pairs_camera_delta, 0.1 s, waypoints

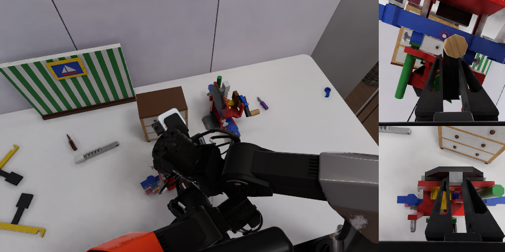R -43 45 567, -41 -20 89, 84 -46 29, 13. L -20 126 607, -35 -44 82, -78 63 0, 15. Camera 663, 0 -52 -85

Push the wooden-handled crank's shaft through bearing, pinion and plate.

R: position x=-1 y=+0 z=+0 rotation rx=-0.2 ry=+0.1 rz=+0.2 grip=-13 | L: position x=+1 y=-5 z=-3 rotation rx=+6.2 ry=+8.4 rz=-5.3 grip=-15
